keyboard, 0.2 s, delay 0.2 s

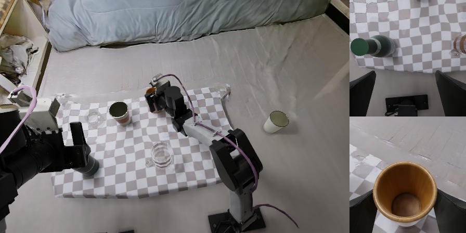R -97 656 475, -62 23 75, 77 0 64, 71. L -270 440 148, -5 74 67, 100 0 7, 87. Camera 755, 0 87 49, 100 0 0

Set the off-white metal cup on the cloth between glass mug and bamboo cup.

R> d3 r6 s4 z16
